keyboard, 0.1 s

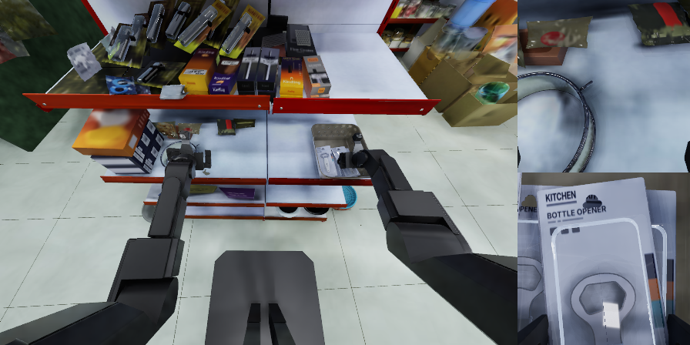R 397 627 417, -1 87 49, 100 -1 4, 69. L -255 517 388, -11 54 84, 99 14 4, 99. Base. Camera 656, 0 87 50, 100 1 0

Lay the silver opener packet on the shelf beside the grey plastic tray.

R> a2 r7 s5 k2 x7
